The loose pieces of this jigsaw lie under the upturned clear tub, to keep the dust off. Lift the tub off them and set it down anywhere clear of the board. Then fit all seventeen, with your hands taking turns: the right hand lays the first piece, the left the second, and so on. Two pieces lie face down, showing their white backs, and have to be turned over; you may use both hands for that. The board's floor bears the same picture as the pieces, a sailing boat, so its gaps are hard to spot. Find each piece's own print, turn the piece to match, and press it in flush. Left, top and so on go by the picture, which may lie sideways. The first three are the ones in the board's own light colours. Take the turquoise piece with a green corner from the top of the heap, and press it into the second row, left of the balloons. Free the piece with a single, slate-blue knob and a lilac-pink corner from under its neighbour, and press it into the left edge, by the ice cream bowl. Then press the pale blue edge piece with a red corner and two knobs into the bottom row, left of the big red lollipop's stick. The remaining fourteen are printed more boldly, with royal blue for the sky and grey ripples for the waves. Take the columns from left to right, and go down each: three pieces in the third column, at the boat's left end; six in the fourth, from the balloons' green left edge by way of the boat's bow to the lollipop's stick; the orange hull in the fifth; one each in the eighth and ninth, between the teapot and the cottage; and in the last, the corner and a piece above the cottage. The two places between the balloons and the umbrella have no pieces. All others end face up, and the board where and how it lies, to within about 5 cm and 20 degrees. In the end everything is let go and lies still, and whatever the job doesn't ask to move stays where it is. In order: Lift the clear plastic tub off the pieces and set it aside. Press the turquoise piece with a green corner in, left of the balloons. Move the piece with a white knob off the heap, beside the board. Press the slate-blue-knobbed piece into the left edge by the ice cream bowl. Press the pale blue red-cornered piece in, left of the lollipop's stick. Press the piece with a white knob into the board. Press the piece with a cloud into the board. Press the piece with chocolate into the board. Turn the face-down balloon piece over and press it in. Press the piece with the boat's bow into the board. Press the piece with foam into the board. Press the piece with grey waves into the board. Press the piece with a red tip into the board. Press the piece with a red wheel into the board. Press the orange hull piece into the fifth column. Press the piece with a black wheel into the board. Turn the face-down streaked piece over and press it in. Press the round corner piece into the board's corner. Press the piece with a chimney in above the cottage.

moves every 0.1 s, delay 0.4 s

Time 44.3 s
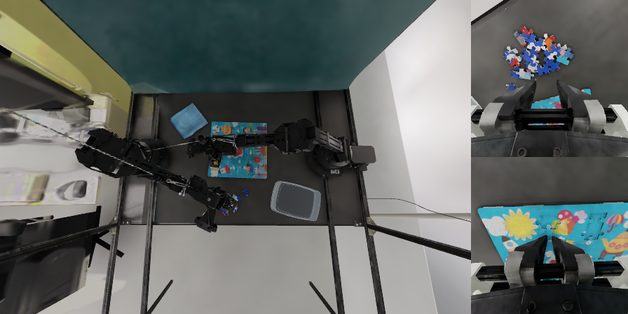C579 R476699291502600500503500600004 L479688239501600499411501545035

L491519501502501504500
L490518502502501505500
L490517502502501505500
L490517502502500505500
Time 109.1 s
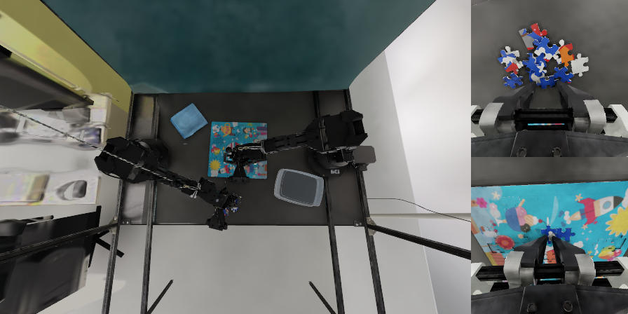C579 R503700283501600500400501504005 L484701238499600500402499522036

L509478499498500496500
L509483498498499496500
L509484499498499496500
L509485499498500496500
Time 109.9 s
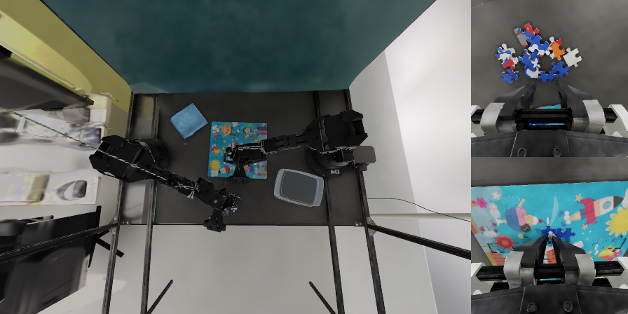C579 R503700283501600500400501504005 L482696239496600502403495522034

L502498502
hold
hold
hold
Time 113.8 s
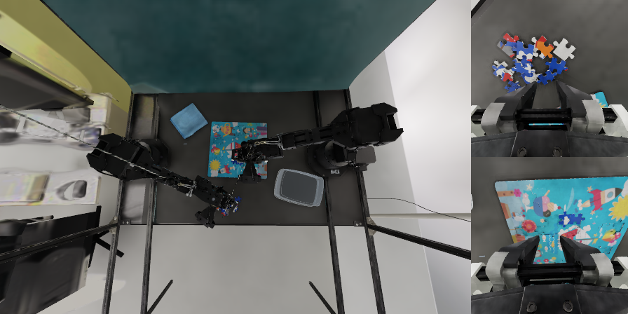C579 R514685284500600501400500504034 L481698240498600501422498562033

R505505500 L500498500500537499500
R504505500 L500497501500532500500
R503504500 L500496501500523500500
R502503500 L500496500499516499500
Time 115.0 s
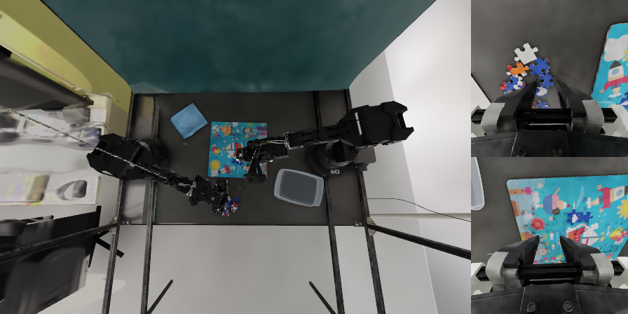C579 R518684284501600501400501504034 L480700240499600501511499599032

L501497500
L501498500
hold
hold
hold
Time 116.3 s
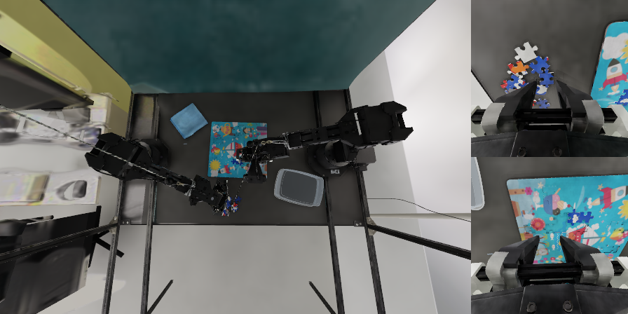C579 R518684284501600501400501504034 L481698240500600501512499599032

L496509502
L496509502
L496509502
L497507502
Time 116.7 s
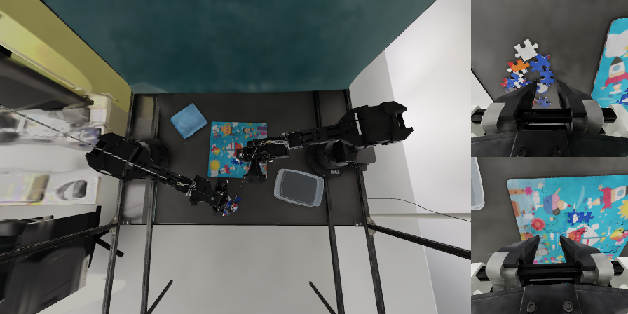C579 R518684284501600501400501504034 L482699239501600500512500599032

L499503501
hold
hold
hold
hold
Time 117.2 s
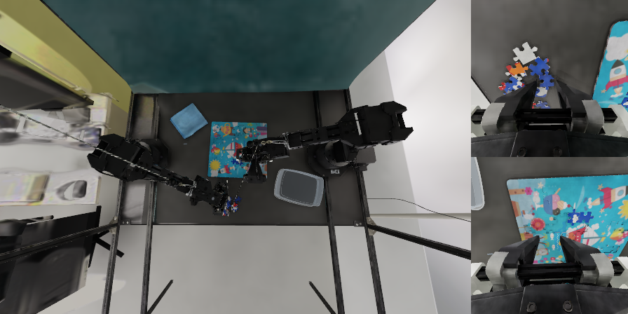C579 R518684284502600501400501504034 L481701240500600501512499599032

L500500500499499500486
L500500499499499500486
L500500500500500500492
hold
hold
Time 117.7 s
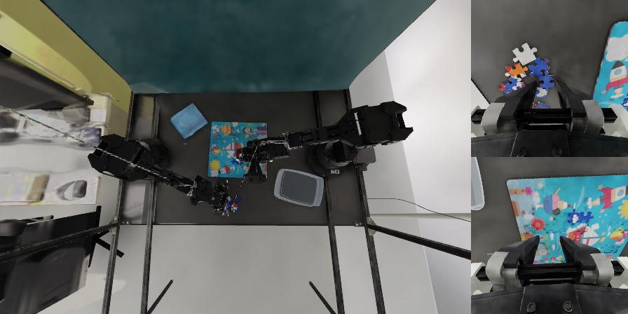C579 R518684284502600501400501504034 L481701240499600501512499599029

hold
hold
hold
L500489501
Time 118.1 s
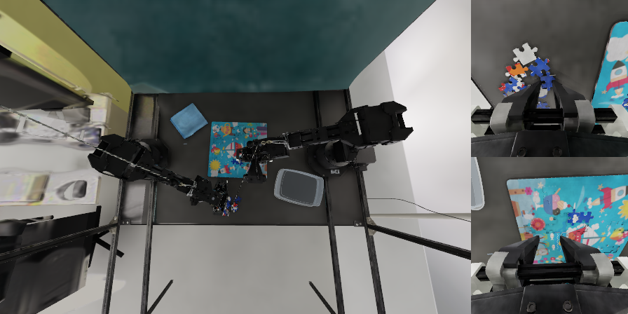C579 R518684284502600501400501504034 L481701240500600501512499599019

L499477500
L501471500
L505468498
L506476497
L505484498
L505489498
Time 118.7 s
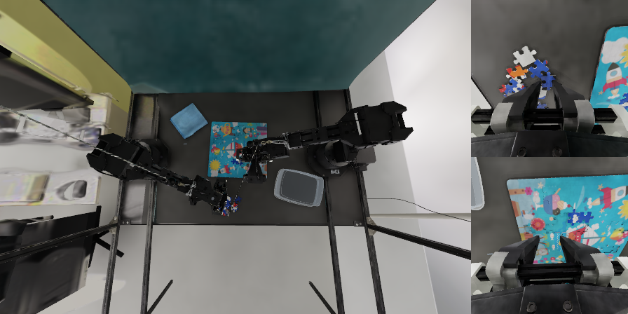C579 R518684284502600501400501504034 L479699241497600502512498599018

L505491498
L505491498
L505491498
L504492498
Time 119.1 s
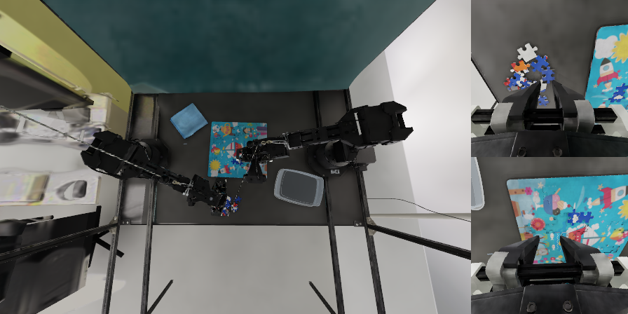C579 R518684284502600501400501504034 L479694241497600502512498599018

L503496499
L501498499
hold
hold
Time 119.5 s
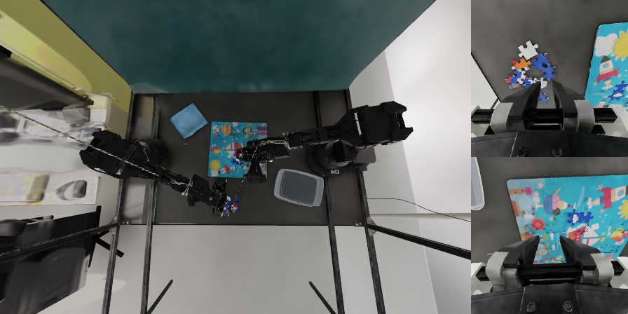C579 R518684284502600501400501504034 L480693240498600501512499599018

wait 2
L500508501500500500512
L499516503500500500512
L499520504500500501507
L496523506
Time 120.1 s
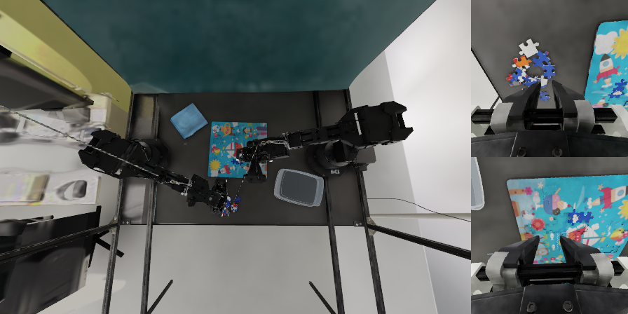C579 R518684284502600501400501504034 L481692240499600501512499599018

L495519507
L495515506
L495512505
L495511505
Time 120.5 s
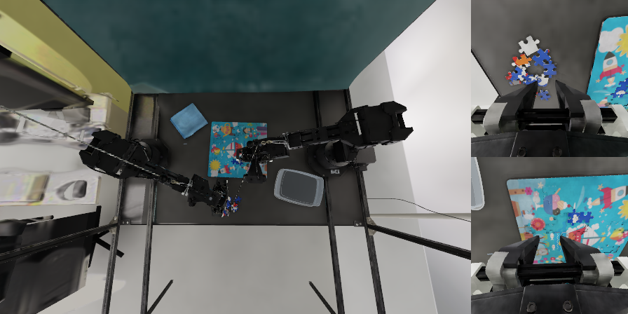C579 R518684284502600501400501504034 L482694240502600500512500599029

L494511504
L494511504
L496508503
L498504502
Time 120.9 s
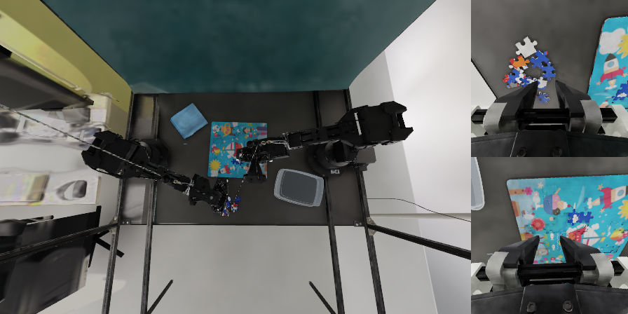C579 R518684284502600501400501504034 L482695240501600500512500599030

L499502501
hold
hold
hold
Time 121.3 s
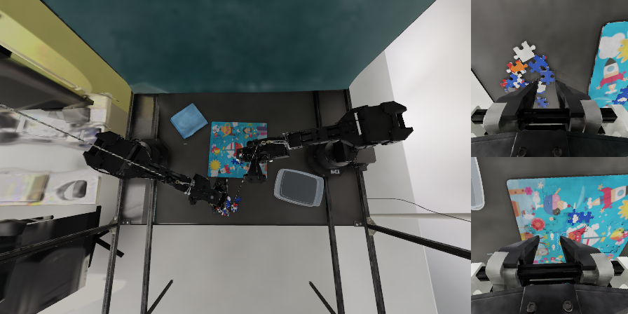C579 R518684284502600501400501504034 L481697241499600501512500599030

L499502500
L499504500
L499506500
L500506500
L500504500
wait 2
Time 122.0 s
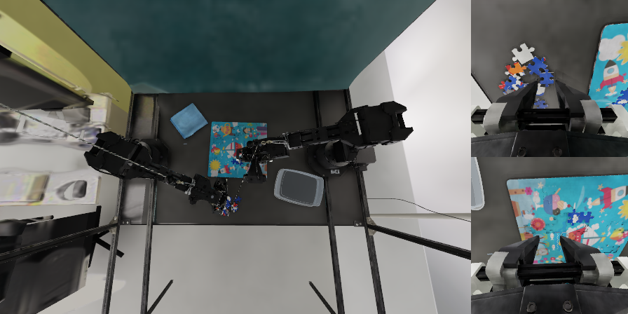C579 R518684284502600501400501504034 L480699241499600501512499599030

hold
hold
L500502500
L500502499
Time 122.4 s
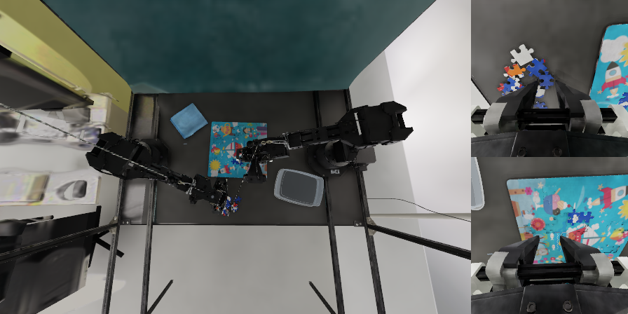C579 R518684284502600501400501504034 L480700241499600501512499599030

L500505499
L500506500
L500504500
hold
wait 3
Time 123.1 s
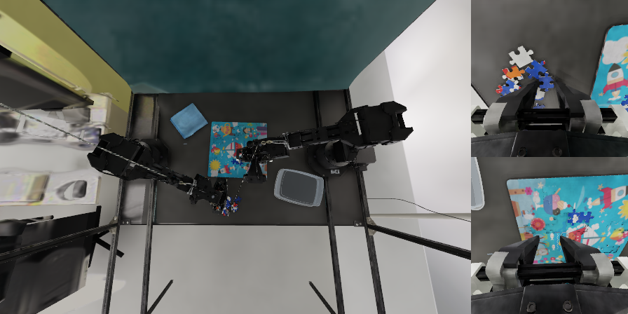C579 R518684284502600501400501504034 L480702241499600501512499599030

hold
L500501500500500500488
L500501500500500500488
L500501500500500500493
L500501500500500500493
L500501500500500500493
L500501500500500500504
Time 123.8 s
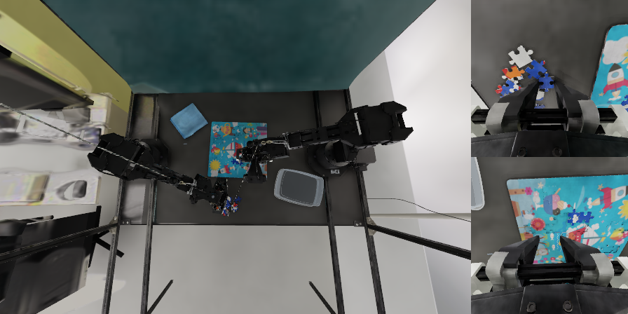C579 R518684284502600501400501504034 L480702241499600501512499599025

hold
L499489500500500500490
L499478500
L500471499500500500504
L503466498
L506473497499500497500
L506481497499500497500
L505486497499500497500
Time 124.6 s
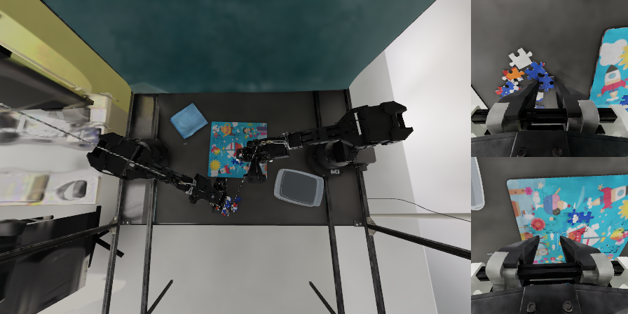C579 R518684284502600501400501504034 L479700242497600502512499599025

L505488496498500497500
L505488496498500497500
L505488497499500497500
L505490497
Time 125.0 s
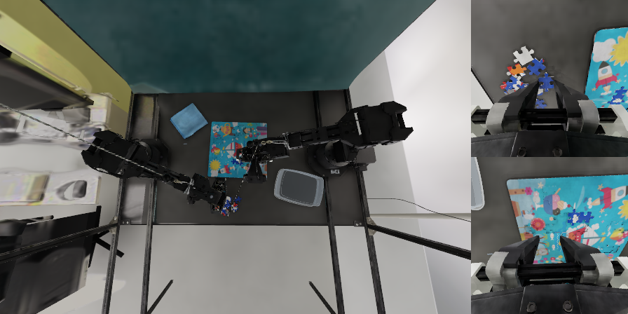C579 R518684284502600501400501504034 L479696242496600502512498599025

L503494498
L501497498
hold
hold
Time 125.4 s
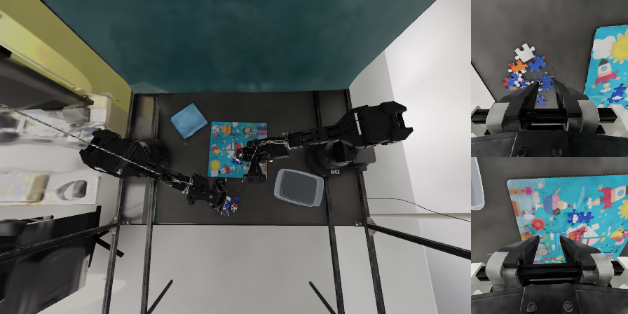C579 R518684284502600501400501504034 L480694242498600501512499599025

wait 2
R507499502500508500500 L502498503500491500500
R514496504500517500500 L503497507500482500500
R526491507500530500500 L508497513500469500500
R533487510500539501500 L511498518500459500500
R538486512500544502500 L514501522499453500500
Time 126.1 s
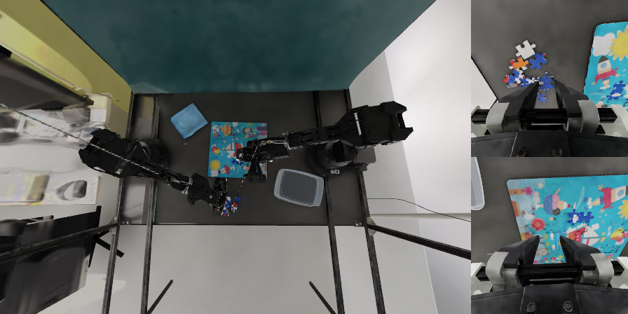C579 R518684284502600501400502505034 L480693241499600501510499599025

R540487512500546502500 L514503523499451500500
R541488512500546501500 L514504523499450501500
R541489512500546500500 L513507522500450501500
R540489511500546500500 L512508522500450502500
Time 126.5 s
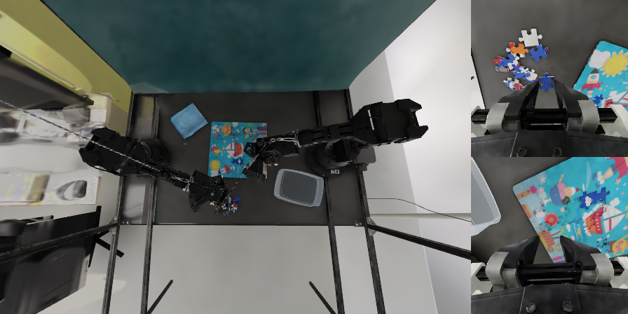C579 R526683286503600501407503537034 L482691244499600501477499597025

R538490511500545500500 L512508521500450502500
R534492509500539500500 L513508522499449501500
R529493509500533500500 L513508522499450501500
R521495506500524500500 L513507523500450501500
